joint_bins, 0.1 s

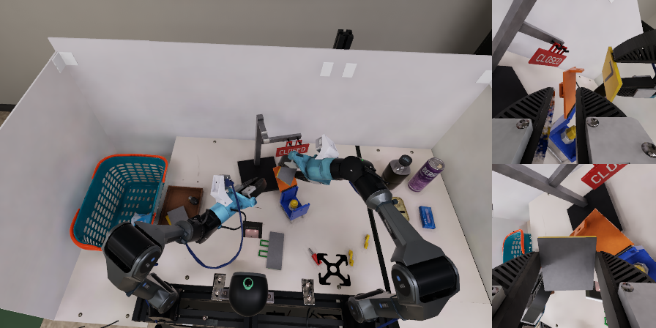R joints 17 83 -70 33 46 18, 355 -73 221, 46 56 -69, -8 -75 -65, 61. L joints -35 89 -25 12 -54 -49, 331 22 172, 73 -67 -9, -46 -58 67, 22. Camera -142 44 952, 57 2 -82, 6 -100 1

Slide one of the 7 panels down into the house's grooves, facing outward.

128 128 127 127 129 129 54 128 128 128 128 128 128 56
